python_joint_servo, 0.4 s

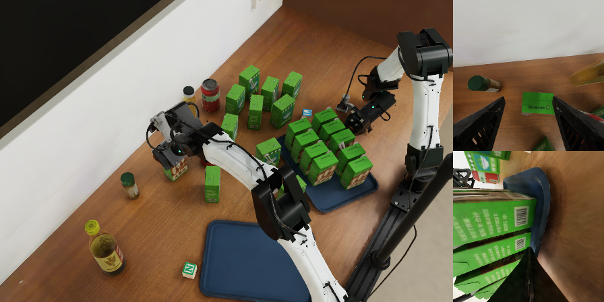R joints -45 125 57 -58 -56 -43, 251 -304 20, 34 81 -48, -17 -44 -88, 0. L joints -15 138 123 -35 -8 -6, 611 118 140, 66 -2 -75, -7 -100 -3, 77. Camera 78 580 1101, 33 -47 -82, -82 -58 0
right.servo_j([-0.792, 2.185, 0.989, -1.004, -0.974, -0.750])
right.gripper.move(0.000)
left.servo_j([-0.262, 2.407, 2.146, -0.606, -0.146, -0.111])
left.gripper.move(0.077)

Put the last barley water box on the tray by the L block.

right.servo_j([-0.797, 2.183, 0.979, -0.988, -0.900, -0.742])
left.servo_j([-0.276, 2.405, 2.144, -0.601, -0.106, -0.097])
